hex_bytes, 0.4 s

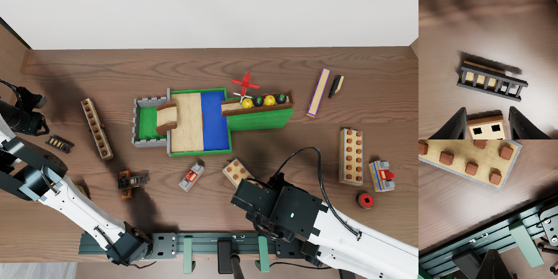R 134 661 21, 0 100 0, 88 0 -48, 0. L -561 693 289, -1 100 7, 99 2 -14, 33. Camera 806, -2 94 34, 100 2 0

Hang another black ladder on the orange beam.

800800800800800800FFF7247388867D38759A0A4F
